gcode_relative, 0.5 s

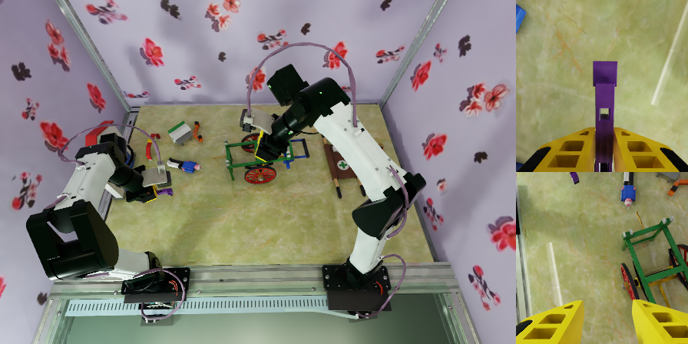R 291 -17 295, 7 54 -84, 98 -19 -4, 36. L 250 328 113, 8 -24 -97, -96 -27 -1, 12. Camera -106 -5 847, 50 -1 -86, -1 -100 0

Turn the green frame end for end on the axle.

T1 G91 G1 X29.6 Y-118.8 Z-35.2 A3.7 B-2.2 C-30.2 S37.5
T2 G91 G1 X0.0 Y0.0 Z0.0 A0.0 B0.0 C0.0 S0.0
